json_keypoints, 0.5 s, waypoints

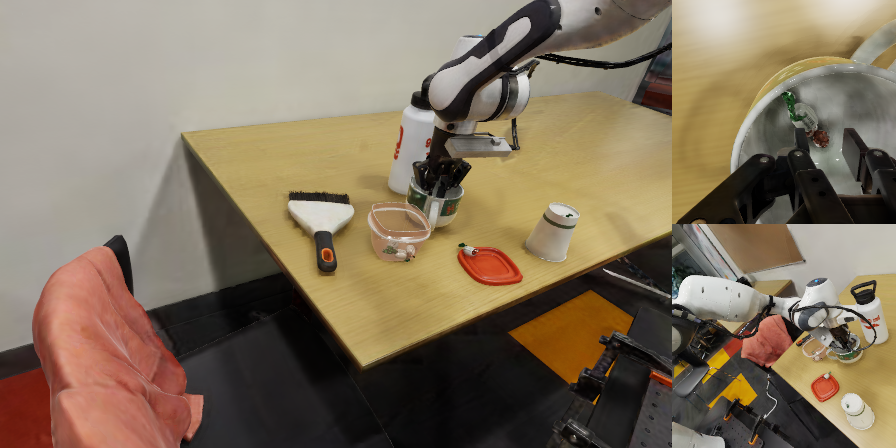R 624 -318 55, 0 1 -100, 49 87 1, 31. Camera 261 540 534, 49 -68 -54, -75 -64 12
{"arm": {"points": [623.6, -319.4, 175.3, 611.6, -340.5, 55.1, 636.8, -296.3, 55.6]}}

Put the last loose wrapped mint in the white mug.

{"arm": {"points": [568.6, -296.5, 247.9, 558.5, -324.0, 127.7, 579.0, -267.8, 128.0]}}
